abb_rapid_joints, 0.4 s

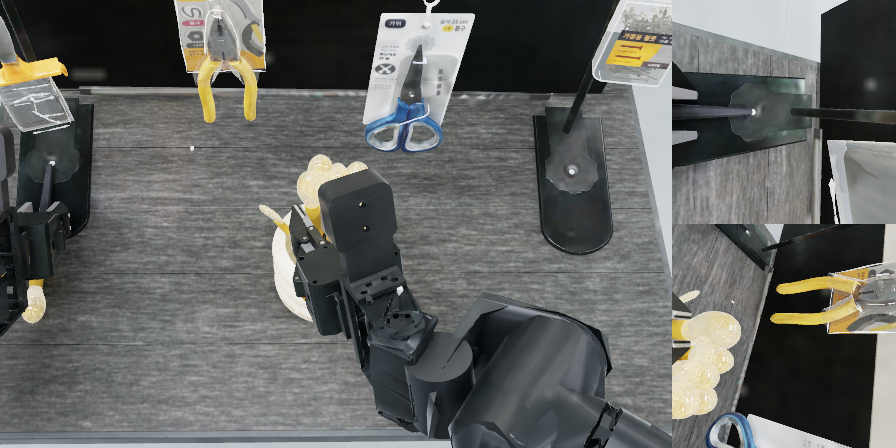R joints -33 -22 66 -91 -55 19 -38, 534 42 159, 81 36 -47, 40 -91 0, 13. L joints -27 32 -39 -60 56 24 16, 595 336 27, 70 4 -71, 6 -100 0, 24. Camera 153 29 875, 47 -1 -88, 3 -100 3
T_ROB_R: MoveAbsJ [-33.3,-22.4,66.5,-91.3,-54.8,18.8,-37.7], vmax, fine, tool0;
T_ROB_R: g_MoveTo 13.3;
T_ROB_L: MoveAbsJ [-27.5,32.3,-38.5,-59.9,56.0,24.4,15.6], vmax, fine, tool0;
T_ROB_L: g_MoveTo 24.3;

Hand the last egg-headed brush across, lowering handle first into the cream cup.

T_ROB_R: MoveAbsJ [-33.2,-22.0,66.5,-90.7,-55.0,18.8,-37.5], vmax, fine, tool0;
T_ROB_R: g_MoveTo 37.4;
T_ROB_L: MoveAbsJ [-27.9,31.8,-38.9,-58.6,55.5,23.8,15.3], vmax, fine, tool0;
T_ROB_L: g_MoveTo 0.0;
